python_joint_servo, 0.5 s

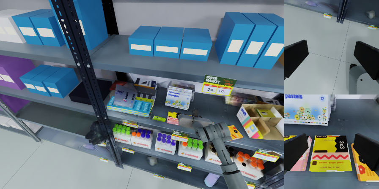R joints 150 -91 -105 -84 -17 68 29, 770 -254 50, 77 -18 -61, -23 -97 0, 88. L joints -87 -89 102 -101 14 45 -17, 417 406 -278, 43 0 -90, -1 -100 -1, 88. Base. Camera 260 2 679, 74 4 -67, 3 -100 -2
right.servo_j([2.614, -1.589, -1.831, -1.463, -0.305, 1.187, 0.509])
right.gripper.move(0.088)
left.servo_j([-1.519, -1.553, 1.787, -1.759, 0.247, 0.789, -0.298])
left.gripper.move(0.088)
base.move(0.000, 0.000, 0.000)

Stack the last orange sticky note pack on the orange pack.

right.servo_j([2.549, -1.520, -1.674, -1.592, -0.112, 1.247, 0.294])
base.move(0.000, 0.000, 0.002)
